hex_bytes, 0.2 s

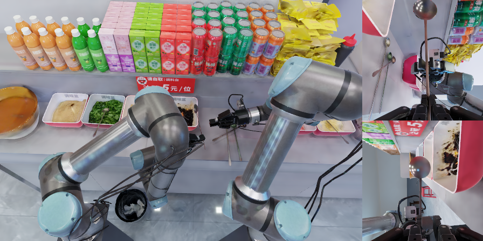R 170 883 580, -98 16 -14, 16 99 1, 20. L 115 880 495, 91 8 40, 8 -100 2, 7. Camera 1052, 2 83 56, 100 -3 0

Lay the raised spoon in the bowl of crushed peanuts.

8138547BD6A08468E3C6985A8157838BC7D181FFF9
